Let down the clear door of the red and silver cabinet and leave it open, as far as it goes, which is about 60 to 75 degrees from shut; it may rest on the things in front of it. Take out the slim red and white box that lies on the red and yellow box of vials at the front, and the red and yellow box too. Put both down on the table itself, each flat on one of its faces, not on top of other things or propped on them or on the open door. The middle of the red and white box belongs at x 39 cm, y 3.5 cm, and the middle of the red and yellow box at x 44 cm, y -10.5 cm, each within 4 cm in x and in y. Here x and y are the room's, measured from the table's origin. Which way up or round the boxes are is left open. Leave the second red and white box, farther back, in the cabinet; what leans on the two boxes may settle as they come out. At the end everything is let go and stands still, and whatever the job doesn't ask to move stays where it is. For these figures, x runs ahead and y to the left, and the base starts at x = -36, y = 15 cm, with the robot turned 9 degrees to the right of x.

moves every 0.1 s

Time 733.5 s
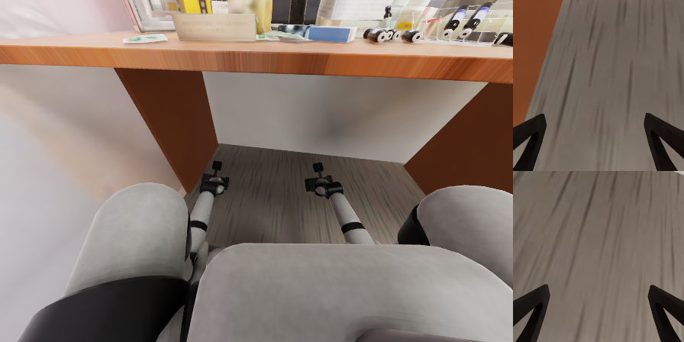C546 R583658384510567573598481504089e575603267 L444657383487566574598522499089e454603267

R500493500e500493500 L500493500e500493500
R501484501e500486500 L499482502e499485500
R501478501e500480500 L498476502e499480501
R500477501e500478500 L498476501e499478500
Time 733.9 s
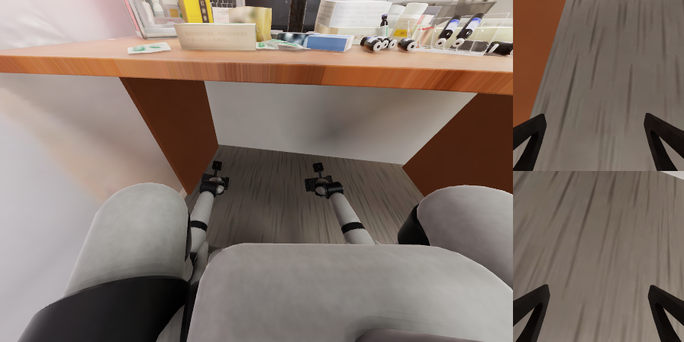C546 R585657380510567573598481504089e576602264 L446656381487566574598522498089e456602264

R500476501e500478500 L498475501e499478500
R501476501e500478500 L498475501e499478500
R501477500e501478500 L498476501e499478500
R501477500e501478500 L498476501e499477500
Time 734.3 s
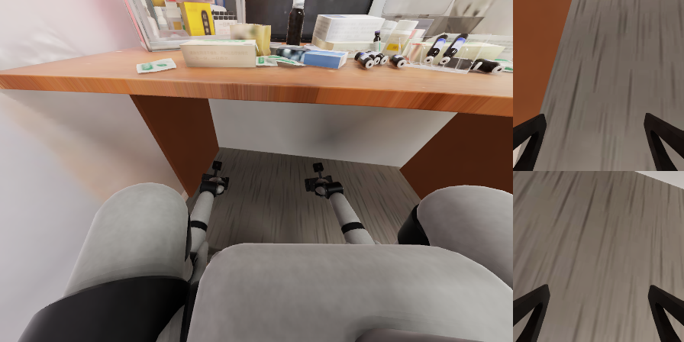C546 R585659381510567573598481504089e576604264 L446658381487566574598522498089e456604264

R501476501e500478500 L498476501e499477500
R500476501e500478501 L498476501e499478500
R500477501e500478500 L498475501e499478500
R500477501e500478500 L498475501e499478500
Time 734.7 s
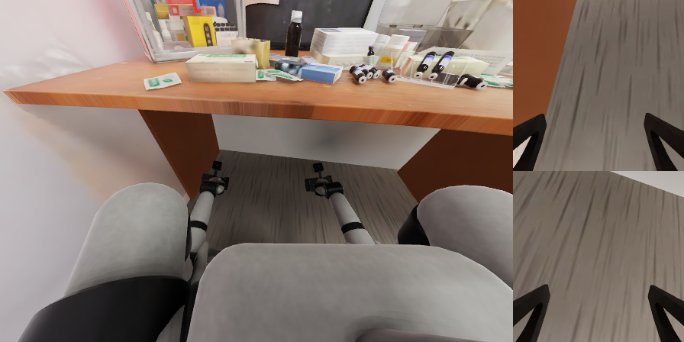C546 R582659381511567573598481503089e573604265 L443657382487566574598522498089e452604266

R500477501e500478500 L498476501e499477500
R501476500e500478500 L498476501e499477500
R501477500e500478500 L498476501e499477500
R500477501e500478500 L499476501e500478500
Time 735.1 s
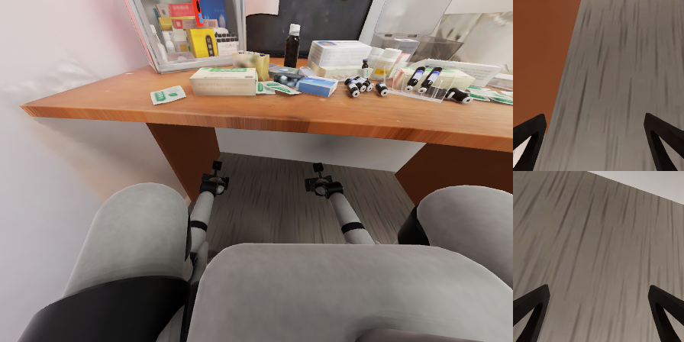C545 R586657383511567573598481503089e577602266 L447656384487566574598522497089e456602268

R501477501e500478500 L499475501e499478500
R501476500e501478500 L499475501e499478500
R500477500e501478500 L498476501e499477500
R501477501e500477500 L498476501e499477500
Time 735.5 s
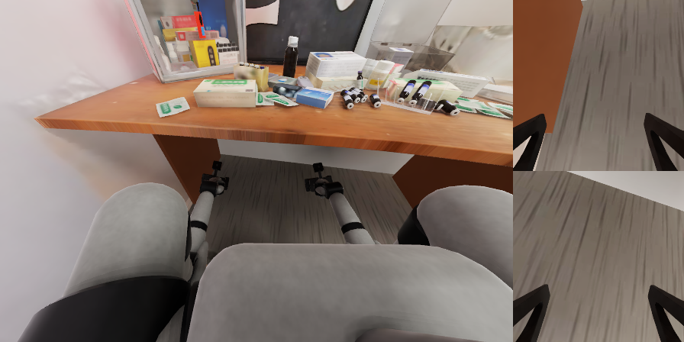C546 R587657380511567573598481504089e579602264 L448655381487566574598522498089e458602264

R500476501e500478500 L499475501e499478500
R500477500e500478500 L499475501e499478500
R501477500e500478500 L498476501e499478500
R501477501e500478500 L498476500e499478500
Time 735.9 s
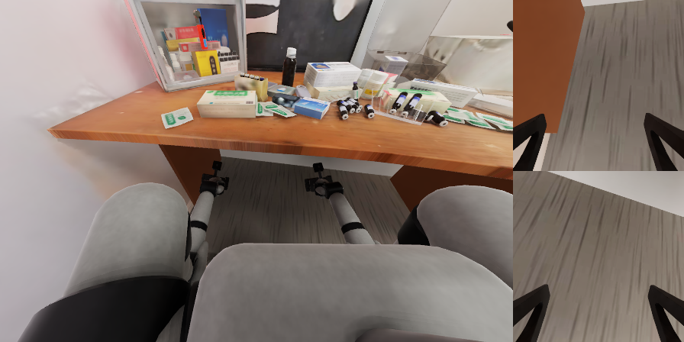C545 R583659388511567573598481504089e574604272 L444658389487566574598522498089e453604272

R500477501e500478501 L499476501e499478500
R500476501e500478500 L498476501e500477500
R501476500e500478500 L498476501e500477500
R501477500e500478500 L499476501e499477500
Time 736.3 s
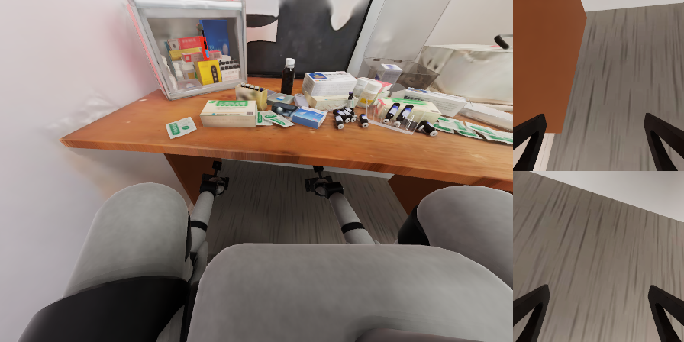C546 R585658382511567573598481503089e576603266 L446657383487566574598522498089e455603267

R500477500e501478500 L499475501e499478500
R500477501e501478500 L499475501e499478500
R501477501e500478500 L499476501e499478500
R500477501e500478500 L498476501e499477500
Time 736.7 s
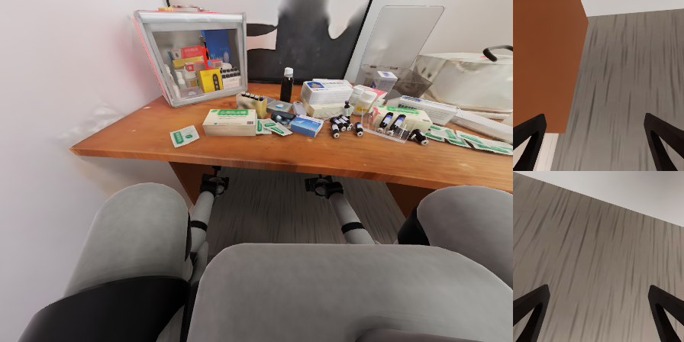C546 R585658380511567573598481503089e576603264 L446656381487566574598522498089e456603265

R500476500e500478500 L498476501e499477500
R501477500e500478500 L498475501e500477500
R500477501e500478500 L499475501e500478500
R500477501e500478500 L499476501e499478500
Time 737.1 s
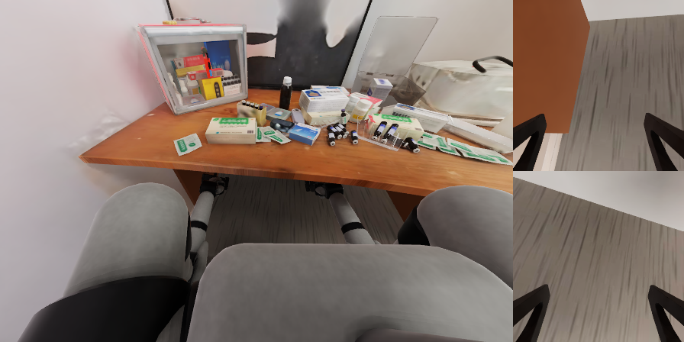C546 R587657386510567573598481504089e579603269 L448656385486566574598522499089e458603269

R501480501e500482500 L499480501e499481500
R501488500e500488500 L498486501e499488500
R500494500e500494500 L499493501e500493500
R501497500e500495500 L499497500e500495500
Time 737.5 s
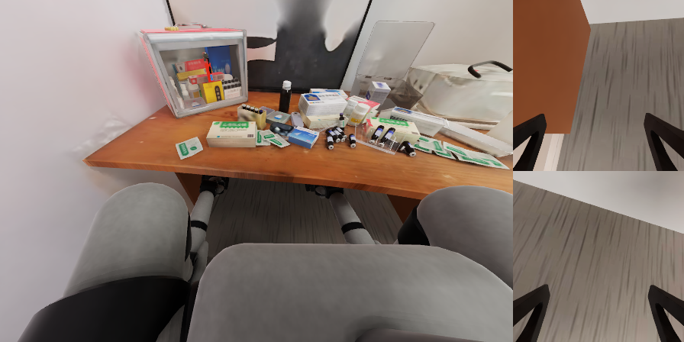C546 R584656380509567573598481505089e577601264 L445654379486566574598522500089e456601262

R501497500e499495501 L498497500e500495500
R501497500e499496500 L498497500e500495500
R501497501 L498497500
R500497501 L498497500
R500497500 L499497501
R501498500 L499497501
R501497501 L500498500
R500497501
R500498500 L500498500
R501498500 L500498501
R501497500 L500498501
R500497500
R500497501
R501497500
R501498500
R500498500
R500497500
R501497500
R501497500
R500498501
R500498500
R501498500
R501498500
R501498500
R501498500
R500498500
R500498500
R516495477502503499500 L501501472495500498500
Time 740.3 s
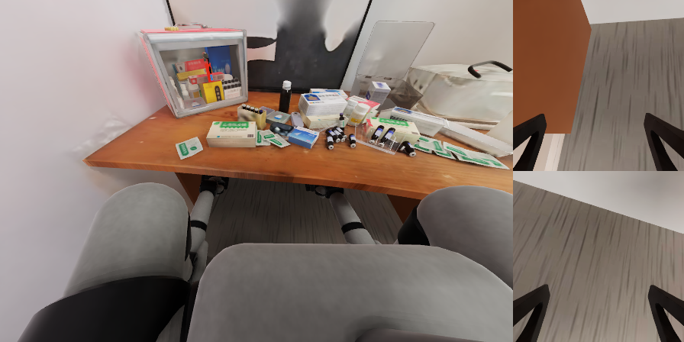C546 R584656380509567573598481505089e577601264 L444654379486566574598522500089e456601262

R531493454504505499500 L503504444490499496500
R542500438503507498500 L502509429488499496500
R539506435502507498500 L497516425487498496500
R534501438503506498500 L498512427488499496500
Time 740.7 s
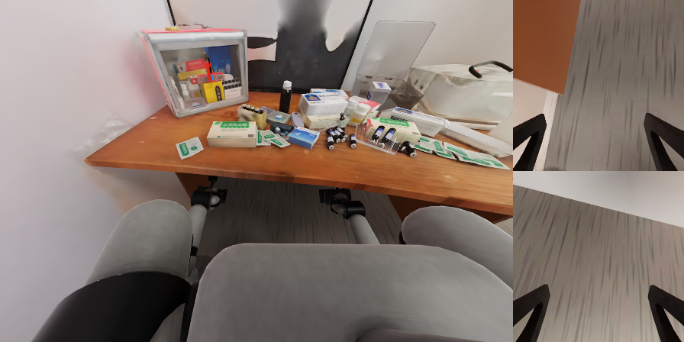C546 R600653358517562577598479495089e581605239 L446655351490578562599515498089e453605242

R534496441504506498500e491501442 L500506432489499496500
R535496441504506499500e487498444 L500506433488499496500e505500454
R532498440504505500500 L501505434488499496500e505497456
R531500440504505500500 L500504435488499496500
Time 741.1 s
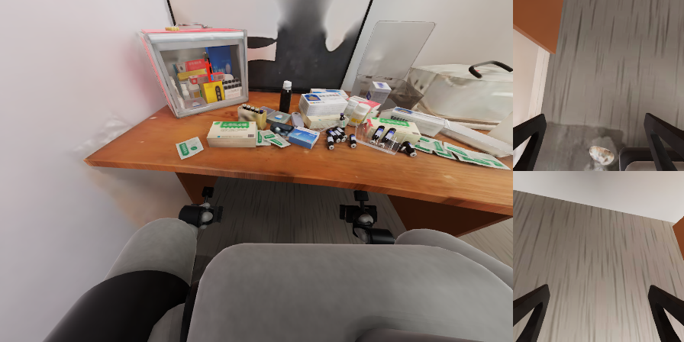C546 R615650338526556579596477485089e579605220 L447656329493586551600509498089e454605226

R531498441504506500500 L498505436488499497500
R531497442504506500500 L498502439489499497500
R531496442505506500500 L500502440489498497500
R532497442505506500500 L496500441489498499500
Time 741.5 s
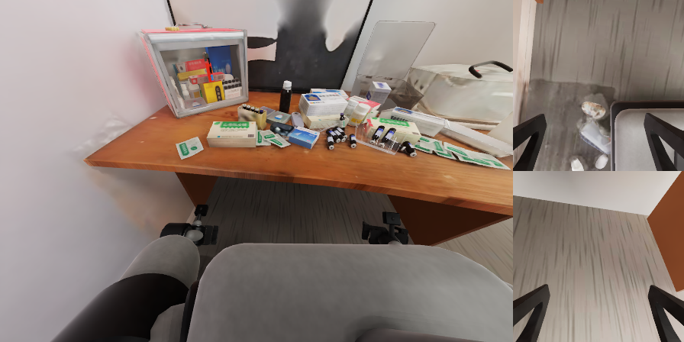C546 R631647312535548580594476474089e571599203 L447657301498594534600502500089e449598210

R533498441504506500500 L494498443489500500500
R533497442504506500500e462484498 L493498444488500500500
R533492443504507500500 L496496446486498499500
R519490468502505500500 L498494467494499499500
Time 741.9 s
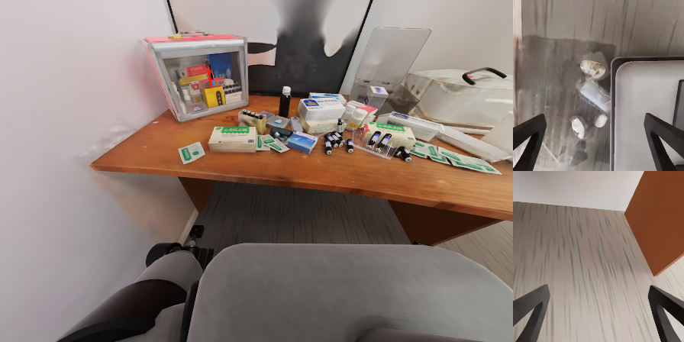C546 R643654288544544578590477462089e556601200 L444665283499598518600502497089e440592204

R518485473503504500500e487477514 L498493475493499499500e538484488
R511486485503501500500e486480521 L500492483495498499500
R507490493 L501492493500498499500
R497496503 L499493500e505471499
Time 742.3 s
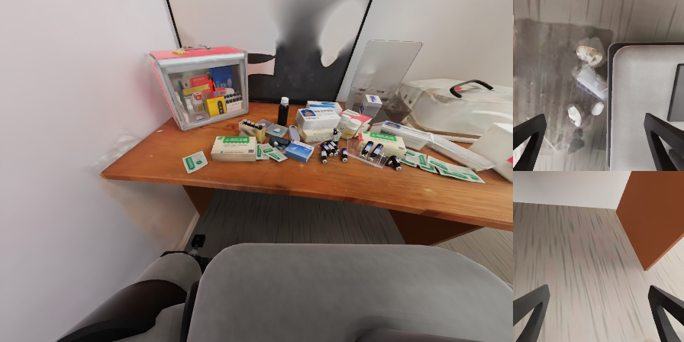C546 R648664283545542578589478460089e555607206 L446677278501599513600499498089e449599201

R498492504e497478523 L496493497503500501500e502469500
R513485484502503499500e497477521 L498492485496499500500
R512485485503503500500 L498492484497499499500
R506490492 L498492490501500500500e481460503
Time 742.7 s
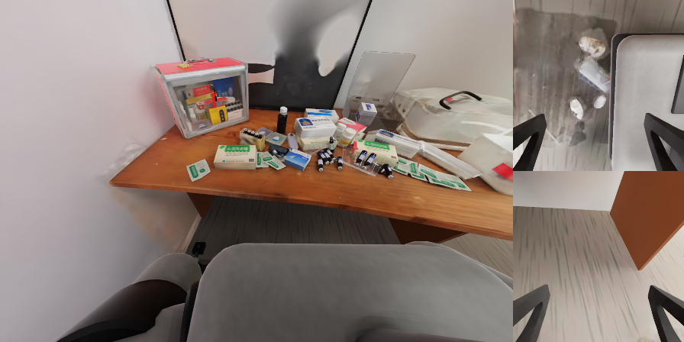C546 R649666278548541578588478457089e554603213 L443681275500599511600500499089e446591203

R511483487502502500500 L498490488501500500500e471456506
R524469478504504499500e510472514 L496488478497501500500
R531458470505505498500e508472512 L493486483497501501500e480460507
R526459474505505499500 L494485489e474465512
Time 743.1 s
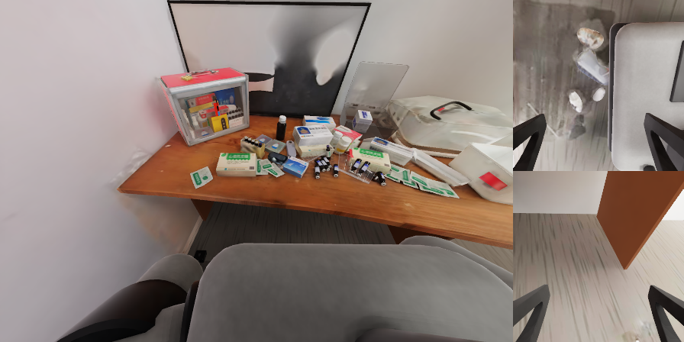C546 R659668269553537576585479451089e558606217 L443689270501600509600499499089e434587208

R520457483505504499500 L499486496
R521455483504505499500 L496488498
R520452483504505499500e493488504 L495489499e499487501
R519452484504504499500e492492508 L498489501
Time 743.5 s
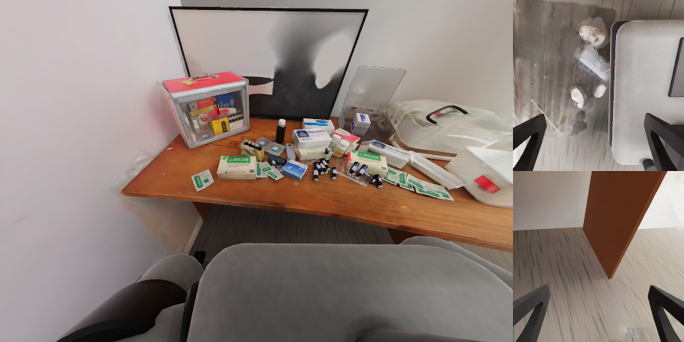C546 R666659262559531574581479444089e555611218 L441695270500600508600500498089e427590211

R515457487505505501500 L500488502
R514455493505503500500 L499488502
R512457495504502500500 L500488501e503489498
R511458494503502499500e498490509 L498488502e507491495
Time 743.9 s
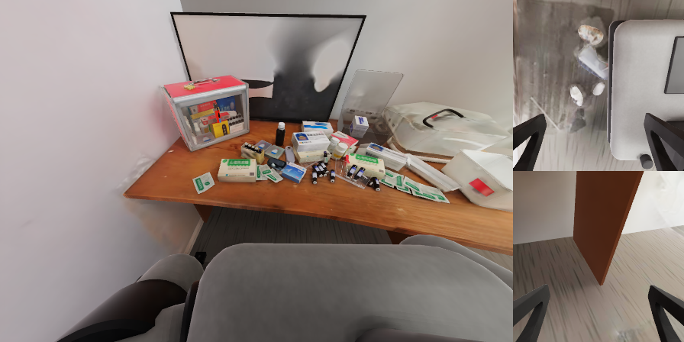C546 R676642258563527573578482440089e558606219 L445691269500600508600500499089e431585211

R506465498e495495512 L497488502
R502473500501501501500 L499488501
R499475502 L498488501
R500472502 L499488502
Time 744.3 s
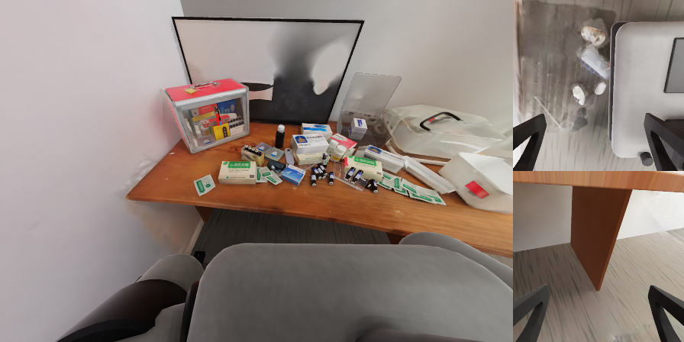C546 R677634256564526572577483438089e556606219 L443691268500600508600500499089e430585209

R499474501e495492509 L499489501e498489500
R498477501e495491511 L500488501e504490497
R499475501 L500488501
R499474503 L500488501
